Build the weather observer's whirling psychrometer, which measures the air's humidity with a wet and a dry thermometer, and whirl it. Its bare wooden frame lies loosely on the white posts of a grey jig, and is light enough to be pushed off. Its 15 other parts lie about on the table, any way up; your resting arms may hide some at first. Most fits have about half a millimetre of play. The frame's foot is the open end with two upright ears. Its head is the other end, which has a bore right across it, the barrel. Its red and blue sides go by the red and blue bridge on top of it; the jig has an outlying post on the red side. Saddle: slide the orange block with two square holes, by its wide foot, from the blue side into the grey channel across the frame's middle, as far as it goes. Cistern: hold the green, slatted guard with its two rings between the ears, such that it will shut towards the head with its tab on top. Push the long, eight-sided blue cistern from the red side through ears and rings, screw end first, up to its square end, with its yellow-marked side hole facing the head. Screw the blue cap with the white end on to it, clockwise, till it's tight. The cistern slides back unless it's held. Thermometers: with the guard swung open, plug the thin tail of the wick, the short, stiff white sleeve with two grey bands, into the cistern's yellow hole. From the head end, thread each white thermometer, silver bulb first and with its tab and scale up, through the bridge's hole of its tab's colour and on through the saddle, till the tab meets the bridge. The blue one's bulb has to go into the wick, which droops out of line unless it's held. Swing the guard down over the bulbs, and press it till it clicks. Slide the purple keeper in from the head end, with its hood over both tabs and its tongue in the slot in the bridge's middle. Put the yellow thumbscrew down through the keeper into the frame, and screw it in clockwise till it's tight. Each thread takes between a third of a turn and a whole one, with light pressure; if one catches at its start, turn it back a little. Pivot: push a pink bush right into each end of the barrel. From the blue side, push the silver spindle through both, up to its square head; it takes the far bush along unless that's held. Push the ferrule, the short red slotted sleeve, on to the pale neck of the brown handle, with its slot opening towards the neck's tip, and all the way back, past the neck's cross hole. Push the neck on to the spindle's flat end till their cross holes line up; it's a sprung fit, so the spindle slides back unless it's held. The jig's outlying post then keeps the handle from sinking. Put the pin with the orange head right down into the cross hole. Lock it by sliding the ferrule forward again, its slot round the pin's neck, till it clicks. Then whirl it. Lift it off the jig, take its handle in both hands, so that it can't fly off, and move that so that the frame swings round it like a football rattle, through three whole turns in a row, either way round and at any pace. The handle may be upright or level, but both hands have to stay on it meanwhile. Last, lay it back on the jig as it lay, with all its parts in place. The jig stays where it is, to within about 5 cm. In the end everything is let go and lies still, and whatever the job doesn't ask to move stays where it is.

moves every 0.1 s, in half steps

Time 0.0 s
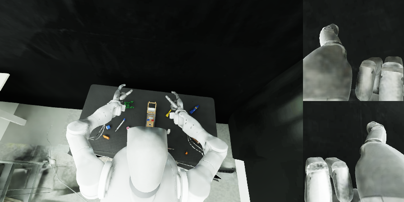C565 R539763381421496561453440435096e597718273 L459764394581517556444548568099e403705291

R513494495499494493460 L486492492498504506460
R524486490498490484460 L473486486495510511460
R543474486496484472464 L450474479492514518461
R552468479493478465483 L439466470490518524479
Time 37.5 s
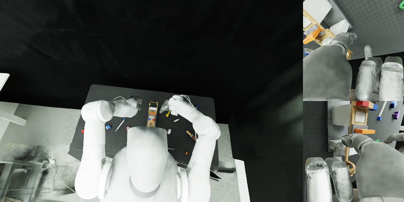C565 R524783354448573456465435433003e576688296 L483781367514599498490504599027e439669308

L404532562501494518500
L405534560503494519500
L424528546503494514500
L442522534500496511500
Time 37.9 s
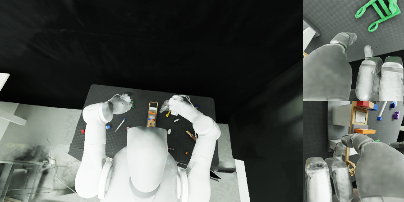C565 R524783354448573456465435433003e576688296 L462788380501600499484501599027e438677309

L471510518500498506500
L493504501
hold
hold
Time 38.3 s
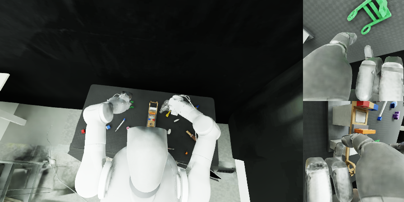C565 R524783354448573456465435433003e576688296 L460789381499600499484501599027e437679309

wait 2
L481512499
L462524497
L448534493
L442538493
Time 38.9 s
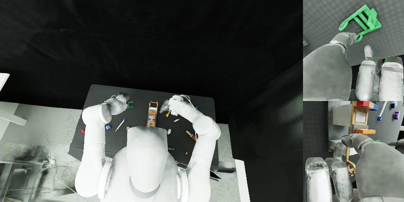C565 R524783354448573456465435433003e576688296 L452795380499600499484500599027e435683309

L455538494
L472536495
L488530497
L496526498
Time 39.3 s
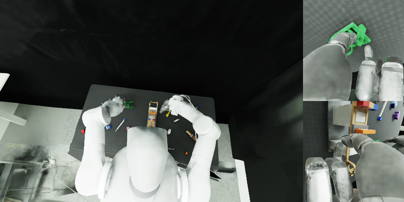C565 R524783354448573456465435433003e576688296 L446801380499600500484500599027e433689308

L501520498
L501516498
L501514498
L501512498
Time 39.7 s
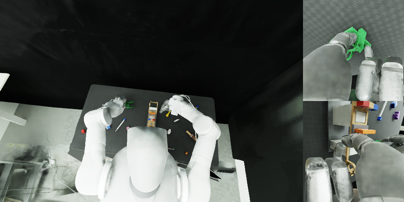C565 R524783354448573456465435433004e576688296 L446805379499600500484500599027e434693307

L503506499
hold
hold
hold
hold
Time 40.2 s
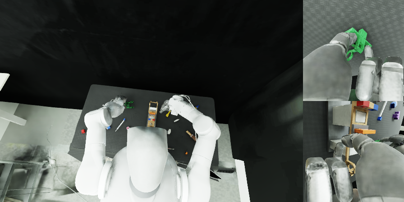C565 R524783354448573456465435433004e576688296 L447805379499600499484500599027e434693307

L502502501501500498491
L504502502501500498491
L502502501500500500492
L502502501
